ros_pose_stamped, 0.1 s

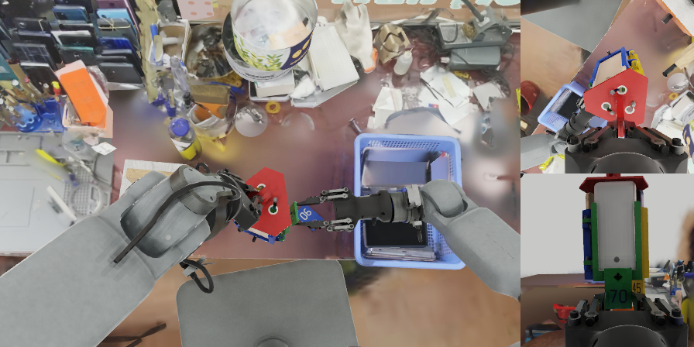R 335 -98 190, 7 100 4, 100 -7 -1, 39. L 339 -15 428, 17 -38 -91, 88 47 -3, 10. Camera 177 11 1228, 24 -4 -97, -18 -98 0
right_pose: {position: {x: 0.3352, y: -0.0983, z: 0.1899}, orientation: {x: -0.508, y: -0.472, z: -0.525, w: 0.494}}
right_gripper: {position: 0.0391}
left_pose: {position: {x: 0.3391, y: -0.0152, z: 0.4281}, orientation: {x: 0.502, y: 0.838, z: -0.123, w: 0.175}}
left_gripper: {position: 0.0099}

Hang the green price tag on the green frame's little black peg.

right_pose: {position: {x: 0.3367, y: -0.0941, z: 0.1911}, orientation: {x: -0.507, y: -0.472, z: -0.525, w: 0.495}}
right_gripper: {position: 0.0286}
left_pose: {position: {x: 0.3389, y: -0.0152, z: 0.4280}, orientation: {x: 0.502, y: 0.838, z: -0.123, w: 0.175}}
left_gripper: {position: 0.0000}
